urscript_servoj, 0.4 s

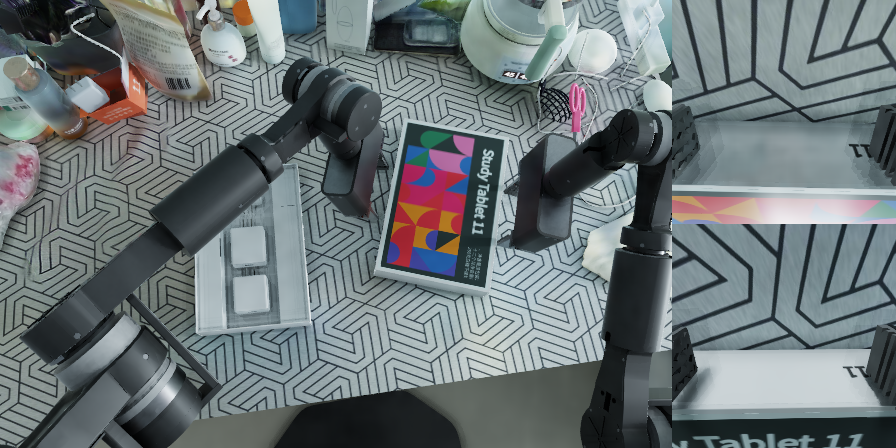R joints -78 101 101 -107 -6 115 100, 472 -265 34, 4 14 -99, -93 37 1, 80. L joints -137 -114 148 -38 -46 74 -119, 553 -69 33, -13 -32 -94, 93 -36 -1, 80. Camera 248 46 840, 31 -5 -95, -17 -99 0
servoj([-1.3685, 1.7715, 1.7714, -1.8716, -0.0969, 2.0094, 1.7483]) # right
rq_move(0) # right
servoj([-2.3911, -1.9976, 2.5792, -0.6589, -0.8036, 1.2946, -2.0733]) # left
rq_move(0) # left

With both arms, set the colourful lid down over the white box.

servoj([-1.3649, 1.7127, 1.7158, -1.8500, -0.0337, 2.0066, 1.8139]) # right
servoj([-2.3927, -2.0080, 2.5906, -0.6308, -0.8089, 1.2754, -2.0596]) # left
